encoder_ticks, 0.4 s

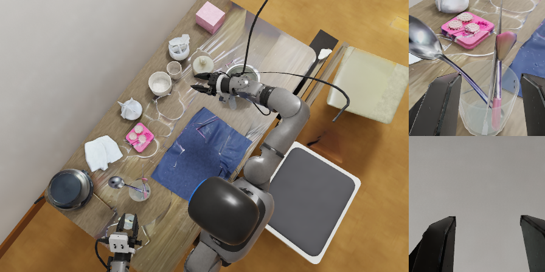R joints -103 -109 127 -6 -80 12 -18, 324 -291 229, 88 25 -41, -27 96 1, 32. L joints 8 65 12 -9 -51 3 -54, 249 173 171, 49 -83 -25, -86 -51 1, 30. Camera 56 49 1202, 14 -20 -97, -82 -57 0
872,812,3489,1977,1135,2185,1842,32,2135,2793,2189,1949,1463,2083,1431,30

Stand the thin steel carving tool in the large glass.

done
